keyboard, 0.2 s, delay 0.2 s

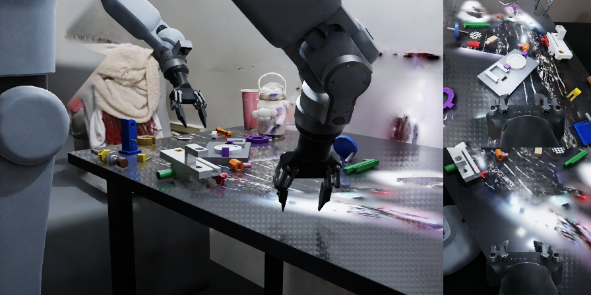R 134 276 788, -4 87 49, 100 1 6, 59. L -73 232 1348, 31 74 -60, -83 -9 -55, 61. Camera 304, 0 22 98, 100 0 0

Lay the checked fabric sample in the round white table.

R> d22 r8 w19 z17 L> x1
